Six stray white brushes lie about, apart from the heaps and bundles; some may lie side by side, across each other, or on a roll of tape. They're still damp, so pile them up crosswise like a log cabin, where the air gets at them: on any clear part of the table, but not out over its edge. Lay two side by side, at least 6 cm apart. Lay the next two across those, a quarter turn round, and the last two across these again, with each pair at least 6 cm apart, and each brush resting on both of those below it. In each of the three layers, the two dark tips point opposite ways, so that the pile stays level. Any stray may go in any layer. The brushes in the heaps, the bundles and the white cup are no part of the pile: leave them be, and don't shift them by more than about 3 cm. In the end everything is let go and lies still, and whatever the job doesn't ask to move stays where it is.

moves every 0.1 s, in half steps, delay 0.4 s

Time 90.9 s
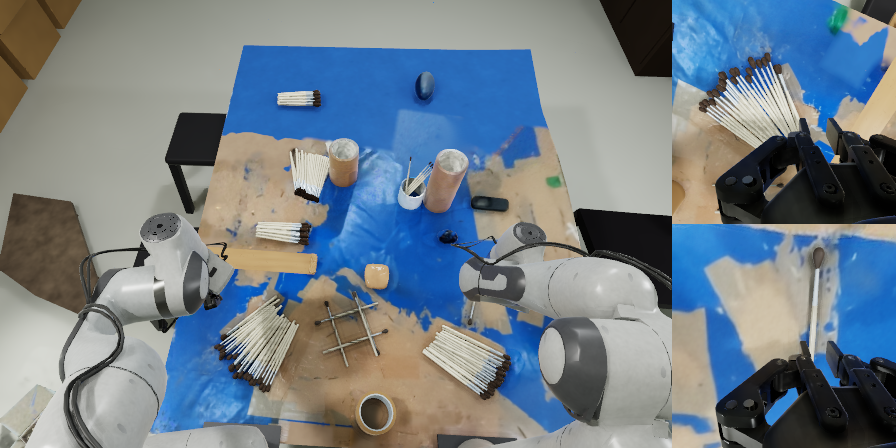C561 R606777348499600499406500535024e593626272 L426736332500600500468500595025e441620224

R501514504
R500514502
R500516502
R500512502
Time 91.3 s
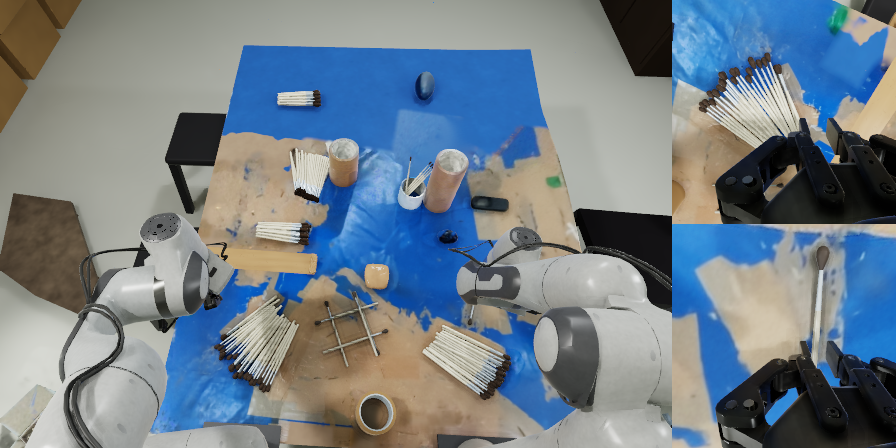C561 R606782348499600499406500535024e594628276 L426736332500600500468500595025e441620224

R500508502
R500504502
hold
hold
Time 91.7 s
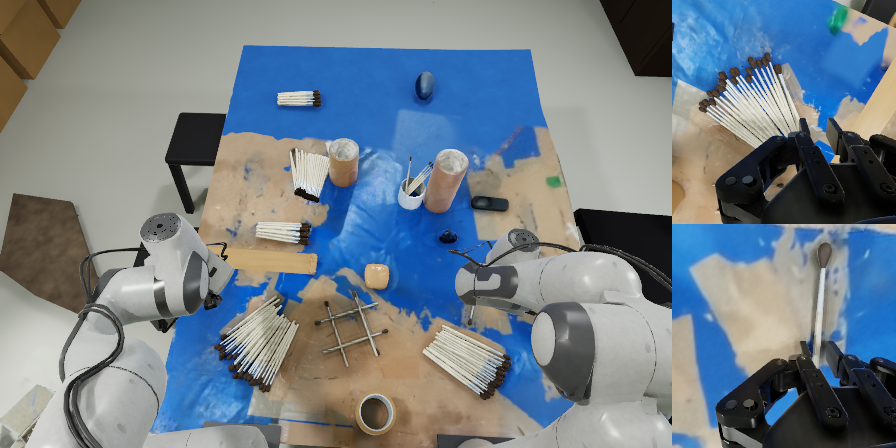C561 R606784348499600499406500535024e594629277 L426736332500600500468500595025e441620224

hold
hold
R500500500500502500476
R500498500500502500476
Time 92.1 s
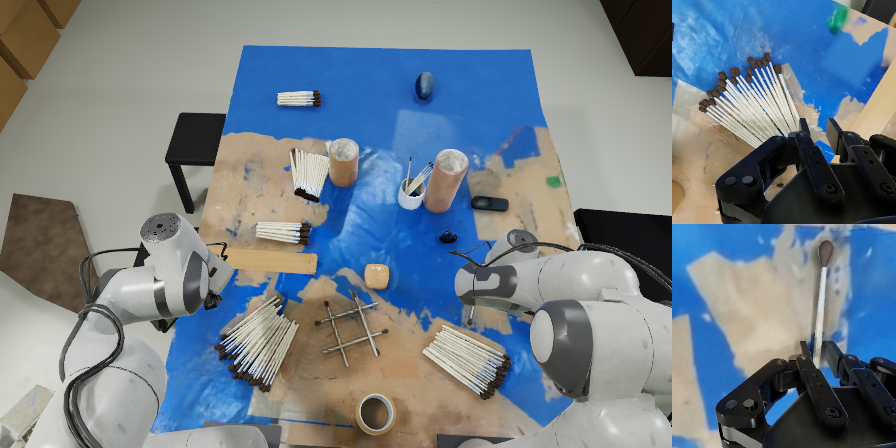C561 R606785348499600499406500535024e594630278 L426736332500600500468500595025e441620224

R500498500500502500479
R500498500500500500489
R500478498500500500495
R500456498500500500495
R491418495500494500495
